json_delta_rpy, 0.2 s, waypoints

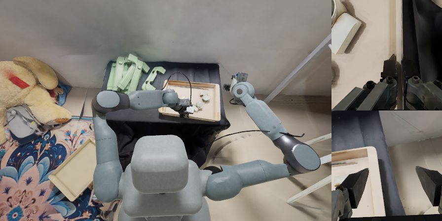R 568 -442 598, 62 -17 -77, -26 -97 0, 64. L 458 -185 427, 4 -46 -89, -97 19 -14, 5. Camera -84 -11 1525, 48 -2 -88, -4 -100 0

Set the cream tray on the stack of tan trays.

{"right": {"position": {"x": -0.2, "y": -0.3, "z": -0.2}}, "left": {"position": {"x": 0.1, "y": -3.5, "z": 33.3}, "rotation": {"roll": -0.8, "pitch": -0.6, "yaw": -0.2}, "grip": 0.00}}
